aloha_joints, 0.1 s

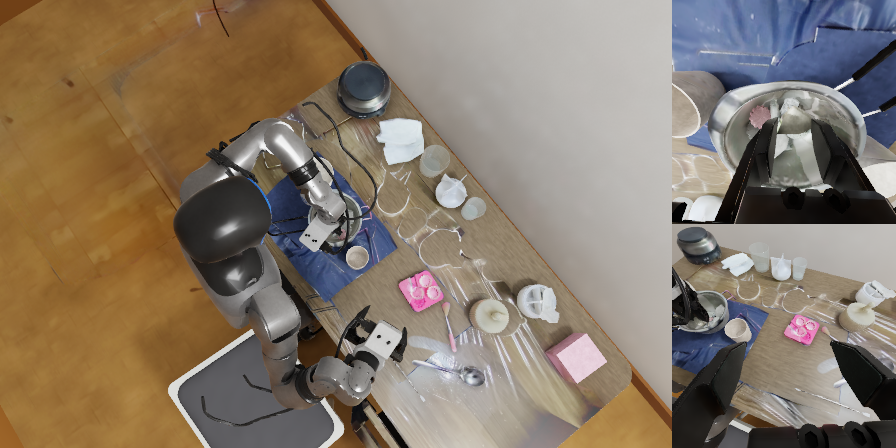R joints 13 -35 -69 -50 13 75 84, 163 -273 205, 75 32 -58, 37 -93 -3, 82. L joints -103 25 -109 -7 -11 13 -56, 204 -14 54, -7 2 -100, -26 97 4, 32. Camera 81 -214 1182, 12 17 -98, 80 -60 0
[-1.803, 0.439, -1.900, -0.117, -0.187, 0.225, -0.978, 0.39, 0.227, -0.613, -1.207, -0.864, 0.234, 1.315, 1.461, 1.00]

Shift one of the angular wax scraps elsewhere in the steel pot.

[-1.794, 0.451, -1.918, -0.111, -0.093, 0.076, -0.960, 0.25, 0.227, -0.613, -1.207, -0.864, 0.234, 1.315, 1.461, 1.00]
